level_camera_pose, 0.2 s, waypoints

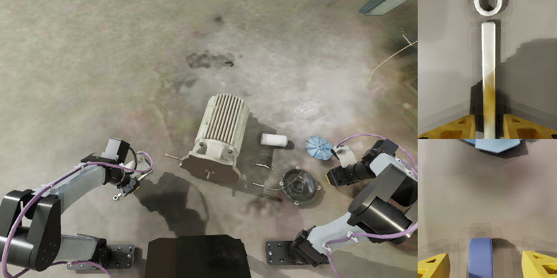R 482 860 288, -6 98 21, 95 -1 31, 46. L -266 869 260, 11 99 11, 68 1 -73, 16. Camera 886, 1 89 45, 100 -1 0
R620715322494598521595499531046 L434717315511599511568501427016

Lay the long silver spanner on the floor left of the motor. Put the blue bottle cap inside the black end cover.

R620717321494598520595499530036 L434715315511599511568501427025
